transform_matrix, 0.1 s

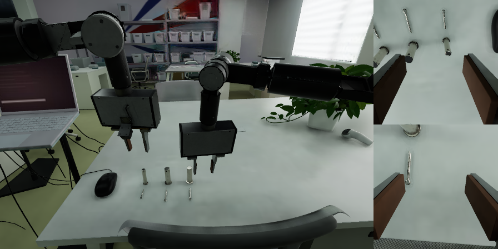R 560 -49 105, 20 3 -98, 11 -99 -1, 47. L 550 137 197, 17 -2 -98, 14 99 0, 44. Base. Camera 121 -1 458, 91 0 -42, -1 -100 -2
right matrix: 0.974 0.111 0.196 0.560 0.108 -0.994 0.027 -0.049 0.198 -0.006 -0.980 0.105; gripper: 0.047
left matrix: -0.975 0.138 0.173 0.550 0.137 0.990 -0.020 0.137 -0.174 0.005 -0.985 0.197; gripper: 0.044
base: 0.000 0.000 0.000

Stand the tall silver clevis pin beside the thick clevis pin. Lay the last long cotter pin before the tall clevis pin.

right matrix: 0.952 0.184 0.245 0.552 0.177 -0.983 0.049 -0.081 0.250 -0.003 -0.968 0.137; gripper: 0.060
left matrix: -0.975 0.137 0.173 0.550 0.136 0.991 -0.019 0.137 -0.174 0.005 -0.985 0.197
